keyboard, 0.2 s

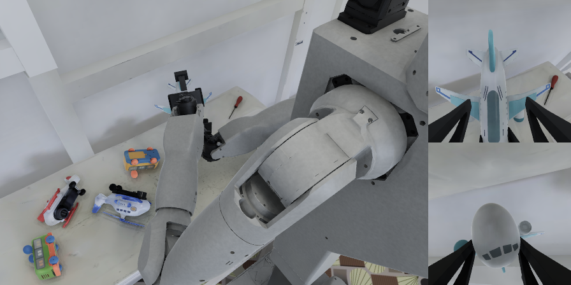R -94 843 819, -41 31 86, -91 -18 -37, 52. L -105 745 852, -12 51 85, 98 -9 19, 71. Camera 945, 0 76 65, 100 0 0

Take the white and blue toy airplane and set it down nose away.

R> x11 L> a3 f3 w5 q1
